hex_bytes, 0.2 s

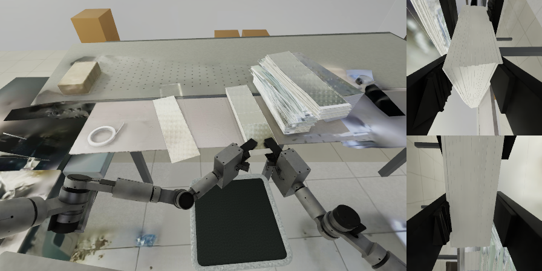R 225 529 453, -30 0 95, -2 -100 -1, 40. L 161 528 448, 75 -1 66, 0 100 1, 37. Base. Head 8 46. Camera 549, -1 72 69, 100 2 0

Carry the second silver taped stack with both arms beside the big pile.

8007F58037FA7F27F738D8058108017F88047F54D2800800800800800
